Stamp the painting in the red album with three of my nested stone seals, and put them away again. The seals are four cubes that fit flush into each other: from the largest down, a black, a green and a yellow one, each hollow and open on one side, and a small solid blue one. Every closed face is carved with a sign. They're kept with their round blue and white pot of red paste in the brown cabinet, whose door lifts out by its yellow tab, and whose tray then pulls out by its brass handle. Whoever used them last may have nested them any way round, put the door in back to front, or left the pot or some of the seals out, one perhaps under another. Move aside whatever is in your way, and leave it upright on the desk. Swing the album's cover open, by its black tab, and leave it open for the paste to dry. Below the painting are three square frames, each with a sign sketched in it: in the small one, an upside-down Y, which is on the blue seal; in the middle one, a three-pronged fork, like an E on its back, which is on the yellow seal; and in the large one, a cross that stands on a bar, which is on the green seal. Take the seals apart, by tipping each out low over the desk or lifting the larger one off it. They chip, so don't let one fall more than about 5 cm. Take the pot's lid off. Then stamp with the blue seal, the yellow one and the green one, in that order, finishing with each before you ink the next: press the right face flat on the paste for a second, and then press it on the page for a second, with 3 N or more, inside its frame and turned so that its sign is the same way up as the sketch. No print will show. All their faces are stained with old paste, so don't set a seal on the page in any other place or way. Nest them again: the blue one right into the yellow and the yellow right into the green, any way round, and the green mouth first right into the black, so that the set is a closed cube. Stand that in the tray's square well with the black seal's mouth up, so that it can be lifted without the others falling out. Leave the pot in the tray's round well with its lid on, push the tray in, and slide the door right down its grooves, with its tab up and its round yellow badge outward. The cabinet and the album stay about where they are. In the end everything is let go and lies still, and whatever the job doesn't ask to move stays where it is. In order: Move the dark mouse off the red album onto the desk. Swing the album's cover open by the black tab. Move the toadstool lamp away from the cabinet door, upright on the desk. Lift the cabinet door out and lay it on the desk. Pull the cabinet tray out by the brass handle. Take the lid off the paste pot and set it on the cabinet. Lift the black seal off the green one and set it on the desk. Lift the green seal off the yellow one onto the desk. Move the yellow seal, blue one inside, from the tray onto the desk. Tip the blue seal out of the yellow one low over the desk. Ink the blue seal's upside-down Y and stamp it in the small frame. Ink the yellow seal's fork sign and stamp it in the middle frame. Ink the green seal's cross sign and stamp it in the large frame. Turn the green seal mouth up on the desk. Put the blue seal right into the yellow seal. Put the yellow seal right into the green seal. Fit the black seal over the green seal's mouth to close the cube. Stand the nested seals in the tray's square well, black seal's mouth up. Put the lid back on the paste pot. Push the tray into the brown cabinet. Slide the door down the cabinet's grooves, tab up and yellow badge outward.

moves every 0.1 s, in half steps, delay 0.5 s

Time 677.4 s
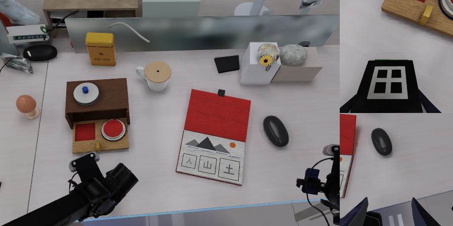C560 R610677312510576564599499485059 L463709311471584546586502551058

L497496508545498521490
L500498506543498521490
L500500504535498517490
L500502504527498512490
L500502504516498505490
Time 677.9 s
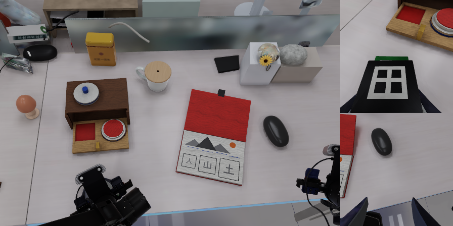C560 R610677312510576564599499485059 L462710312457560567585502553058

L500500502510498501490
L500500502504498498519
L500500502504500500519
L502500502504500500517
L504496504
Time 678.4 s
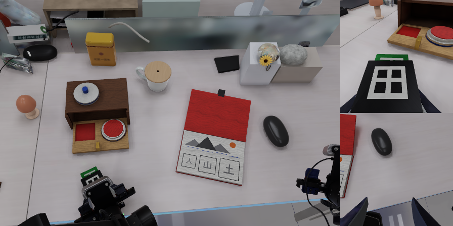C560 R610677312510576564599499485059 L462711313450535579585502553058

L504494504
L502494504
L502494502
hold
hold
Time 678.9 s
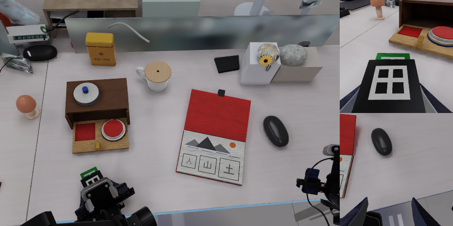C560 R610677312510576564599499485059 L462712312449535578584502554076

hold
hold
L500504498494500496500
L500510498488500493500
L500512496477500486500
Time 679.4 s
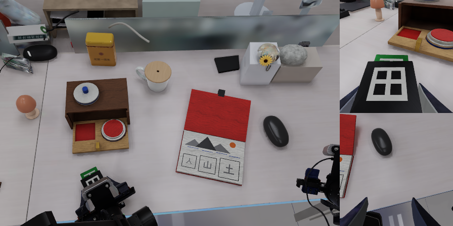C560 R610677312510576564599499485059 L462711313449534579584501554076

L500514494469500482500
L502510494464502477500
L504510494462502477500
L504508494462504477500
L505508492461504479500
L505508492462504477500
L507506492462504477500
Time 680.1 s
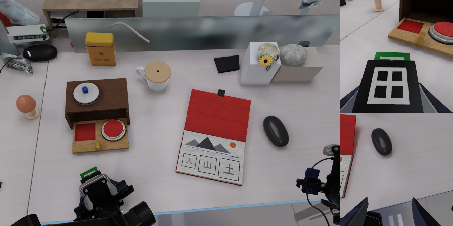C560 R610677312510576564599499485059 L462712312452547574584500555076

L507506492462504477500
L507504490462504475500
L509504491462504475500
L509502491464506475500
L509500491464506475500
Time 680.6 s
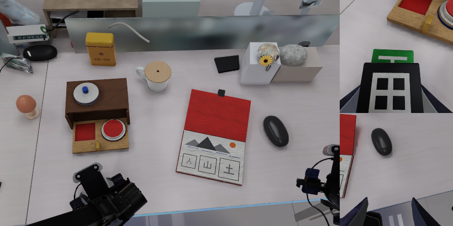C560 R610677312510576564599499485059 L462713312462573557584500555076

L509502489462506475500
L511500491462504475500
L511502489462504475500
L511500489462504473500
L511500489462504473500
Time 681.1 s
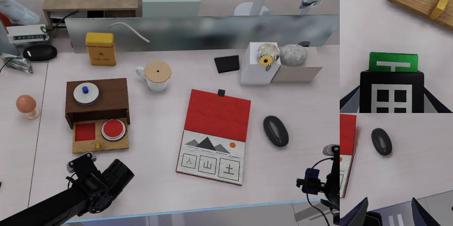C560 R610677312510576564599499485059 L462713311476591535584501555076

L511498489464504473500
L511498489464504473500
L511496491464504471500
L511496491462504471500
L508496495468504474500
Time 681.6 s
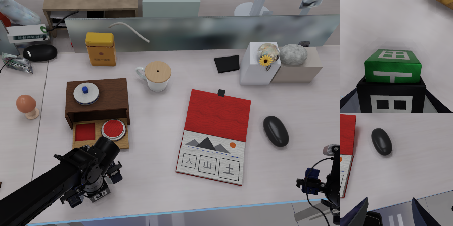C560 R610677312510576564599499485059 L463713310495600505584502555076

L506498498472504478500
L506496500481502485500
L506498502491502489500
L508496501497500492500
L508496501497500492500
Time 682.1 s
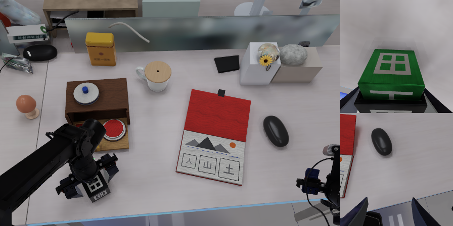C560 R610677312510576564599499485059 L463713310511597479584502554076

L508496499497500492500
L508496497499500492500
L510496497499500492460
L510496497498500494460
L506496498498500494460
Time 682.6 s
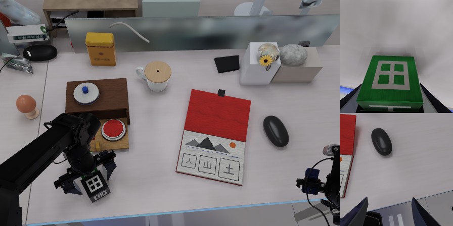C560 R610677312510576564599499485059 L462713311515595472585502553076

L504496498498500496460
L506496498498500496460
L504496498498498498460
L504492496
L502486494
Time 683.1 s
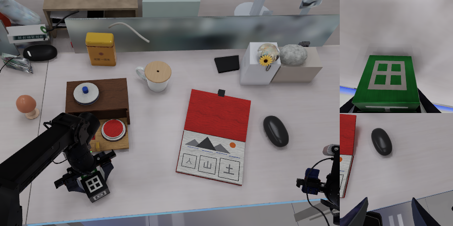C560 R610677312510576564599499485059 L463713311517594471585501553058

L500474496
L500462500
L502460504
L502466502
L500480498
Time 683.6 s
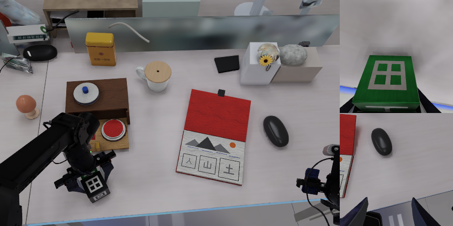C560 R610677312510576564599499485059 L463713311518594471585501553058

L500486498
L500490500
L500492500
L500492500
L500492500
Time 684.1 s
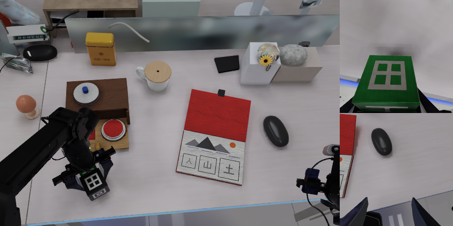C560 R610677312510576564599499485059 L463707311518594470585501553058

L502494500
L502496500
hold
hold
hold
hold
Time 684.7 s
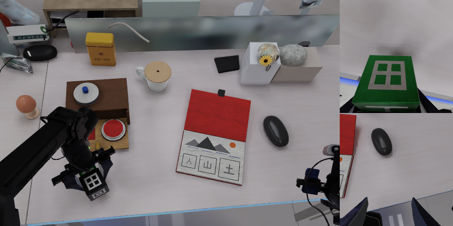C560 R610677312510576564599499485059 L463706311518594470585501553058

hold
L498500506506502500490
L495502514512504503490
L491502519524506508490
L486502521531508514490
L486498521537508517490
L486498523539508515490
L486498525539508515490
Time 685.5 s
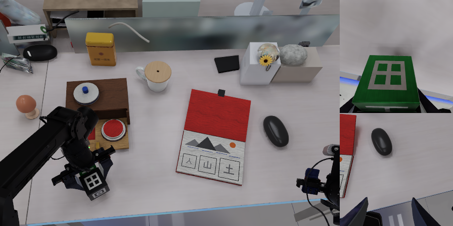C560 R610677312510576564599499485059 L463706311518594472585500553058

L486498529541508517490
L486496531543508517490
L486494533543506517490
L486492533545506517490
L487492535545506517490
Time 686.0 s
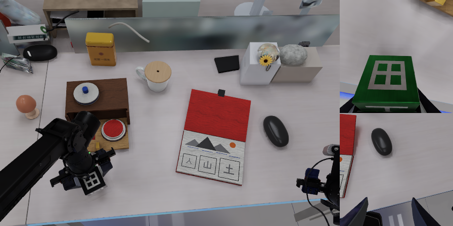C560 R610677312510576564599499485059 L461705313509599493588495547058

L485488539547506517490
L485486541547508517490
L485484541549506518490
L487480543551506518490
L487478545551506518490
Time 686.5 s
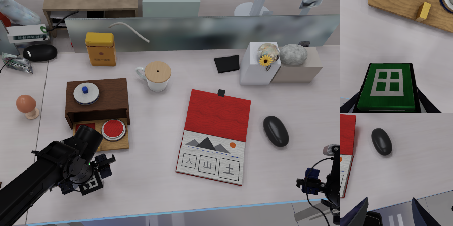C560 R610677312510576564599499485059 L460704315500598519592492539058

L487474545553504518490
L485470545553502518490
L485466545555502518490
L485462545555502518490
L487458545555500518490
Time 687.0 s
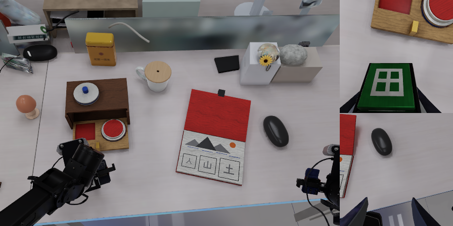C560 R610677312510576564599499485059 L458703318494588547595491528058

L487458543557500516490
L483458539557500514490
L482462533557498514490
L480464531557498512490
L484462527544494507490
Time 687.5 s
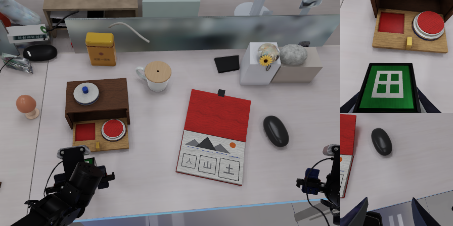C560 R610677312510576564599499485059 L456703321491571570598495518058

L484462525536492505490
L482464523534490502490
L483470517528490502490
L485466515522490500490
L487462517520488497490
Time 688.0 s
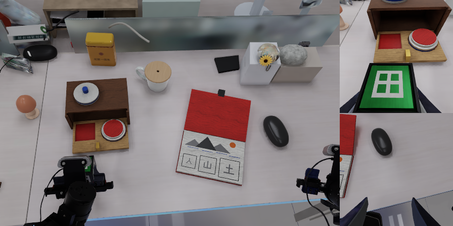C560 R610677312510576564599499485059 L454703323492549587600501509058

L487466515518488497490
L487466515518488497490
L485466515518488497490
L489472513514490497490
L495482508510494497490
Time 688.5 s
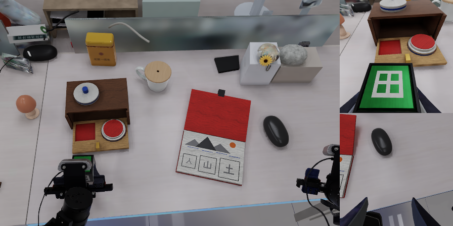C560 R610677312510576564599499485059 L454703324492542590600502507058

L500490504506498498490
L502492504
L500496502
hold
hold
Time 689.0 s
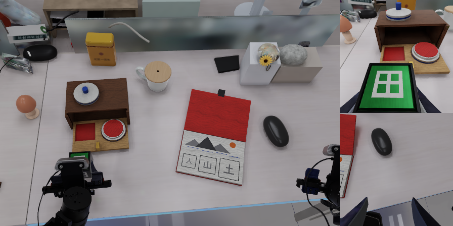C560 R610677312510576564599499485059 L452700325488537592599501512058

L503496518502500498490
L505490538
L506488563506502494490
L503488576509504493490
L499494572509504493490
L497494572509504493490
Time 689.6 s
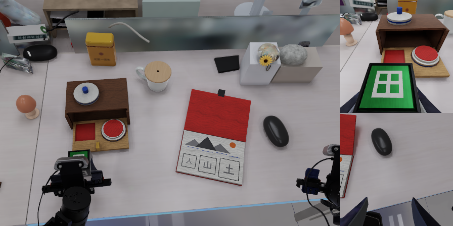C560 R610677312510576564599499485059 L452699326488535593599501513058

L497496576511504493490
L499496572511504493490
L498498560508504495490
L500502550508506495490
L504500532506506496490
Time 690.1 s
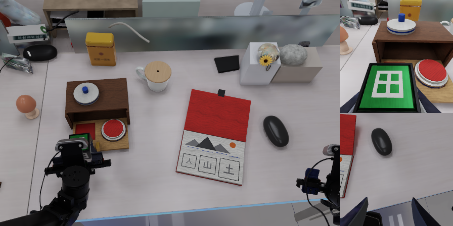C560 R610677312510576564599499485059 L451699340487533594599498515058

L506502523504506496490
L507502521504504498490
L507504517504506498490
L505502512504504498490
L505496508504504496490
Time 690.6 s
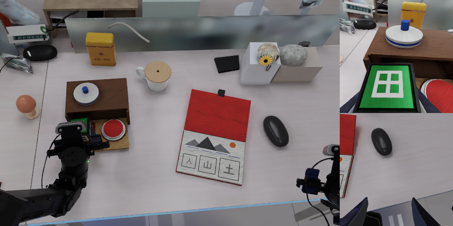C560 R610677312510576564599499485059 L448702354487529595599494515058

L508490507504504496490
L508488507504504496490
L508490507504504496490
L508494505504504496490
L508498503504506496490
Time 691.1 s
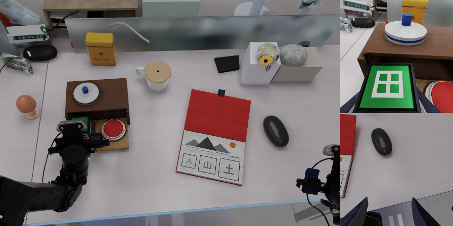C560 R610677312510576564599499485059 L448705357488529595599494515058

L504500500
L502502496
L498506494
L500508494
L504510498494502504490
L508512501487502507490
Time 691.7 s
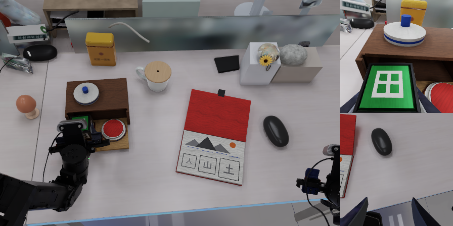C560 R610677312510576564599499485059 L448705357489528595599493513058

L508514503483502511490
L508508503483502513490
L508506501487502507490
L506504498494502504490
L504504498
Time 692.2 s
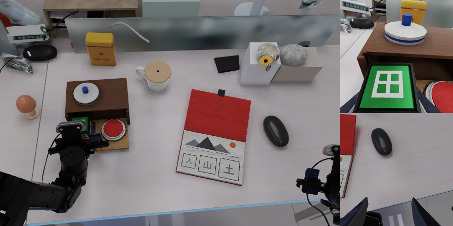C560 R610677312510576564599499485059 L448706357489529595599494513058

L504504498
L504502498
L504502498
L504504498
L504504498
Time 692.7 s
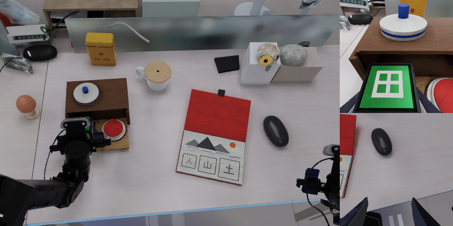C560 R610677312510576564599499485059 L448707358487534593599500514058

L504502498
L504502498
L504502498
L502504498
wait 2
L502502498500502500517
L502502498500502500517
L502502500500500500515
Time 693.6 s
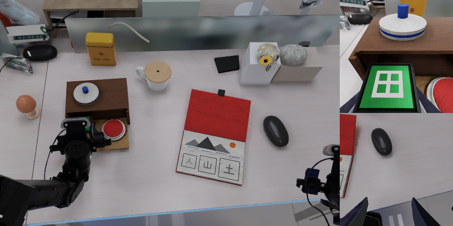C560 R610677312510576564599499485059 L448707358487535593599500514058

L492512497
L492514495494498502500
L492514495494498502500
L494510496
L496506498
L498504498
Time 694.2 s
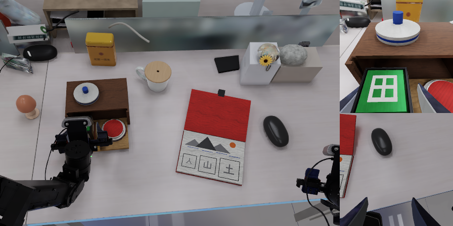C560 R610677312510576564599499485059 L450705358489533594599499512074

hold
hold
hold
hold
hold
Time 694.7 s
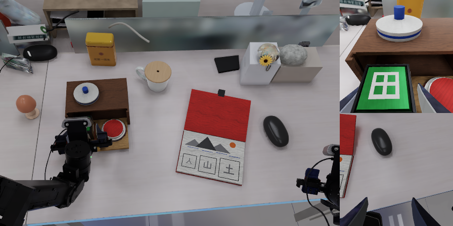C560 R610677312510576564599499485059 L449707357488535593599501512074

L499496482
L499492462
L502480444498500498484
L507472434496500498484
L506476444496500500490
L495474464484500501481
L490468477472500500482
L496460506464502497490
L500468526458502497500
L503476542460502495500
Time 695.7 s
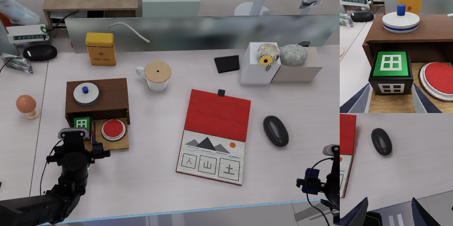C560 R610677312510576564599499485059 L449703345489537592599501512058

L506480553464502495500
L508488551470502496500
L510484555476502496500
L508484555480500495500
L509484549482500495500
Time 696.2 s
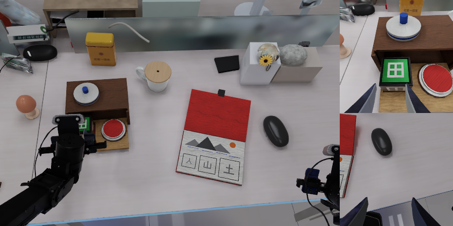C560 R610677312510576564599499485059 L448693349489558581599502512041

L507486537486500497500
L506490527488502497500
L506492523492502497500
L507492521494500498500
L505492518
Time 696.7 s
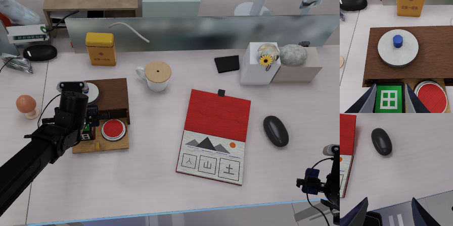C560 R610677312510576564599499485059 L450689364490571569599501512041

L503492514496500498500
L503492514
L505492514496500498500
L505492514
L503494508
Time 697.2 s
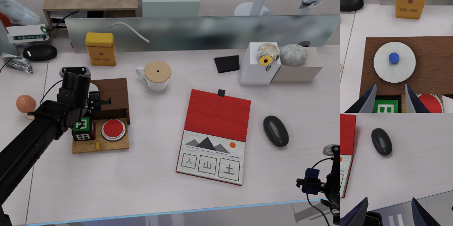C560 R610677312510576564599499485059 L450687370491575565599501513041

L504496504
L504496502
L504496502
L502494500
L502496502
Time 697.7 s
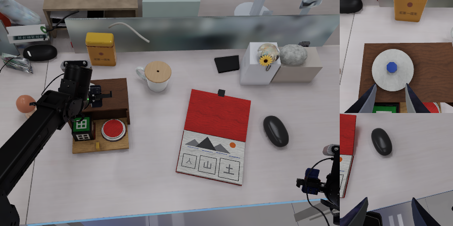C560 R610677312510576564599499485059 L451686373491577563599501513041

L502496500
L502496500
hold
hold
L499504508
L499508516
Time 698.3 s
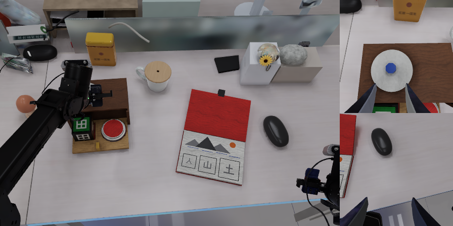C560 R610677312510576564599499485059 L451686373491577563599501513041

L496520528
L494526532
L496520526
L498514522
L498512522
L499508516
L499506508
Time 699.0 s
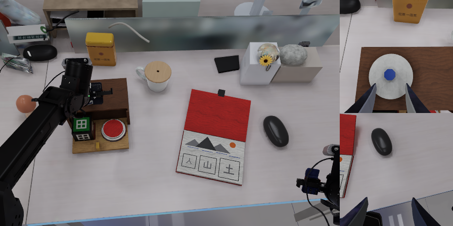C560 R610677312510576564599499485059 L450689377491577563599500514041

L500504504
L500504502
L500504502
L502504502498502502460
L500504502498502500460
